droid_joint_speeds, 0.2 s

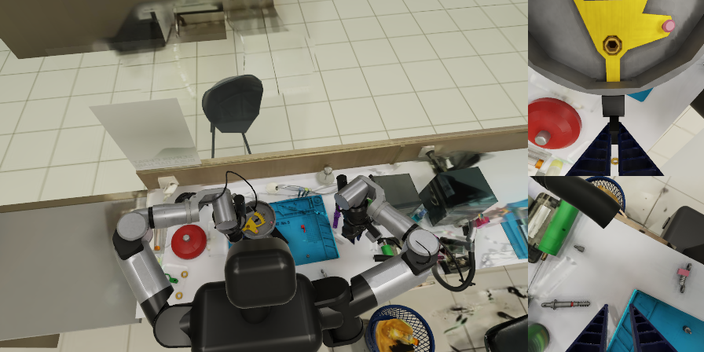R joints -58 -90 53 -106 -93 101 93, 250 -409 171, -37 -21 -91, -50 87 0, 24. L joints -104 54 -82 -112 101 80 65, 312 77 194, 0 -2 -100, -84 -54 0, 9. Camera -83 -35 1323, 50 -3 -86, -11 -99 -2

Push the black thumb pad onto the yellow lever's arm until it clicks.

[0.00, 0.00, 0.00, 0.00, 0.00, 0.00, 0.00, 0.71, -0.01, 0.00, 0.01, 0.00, 0.00, -0.01, 0.00, 0.79]
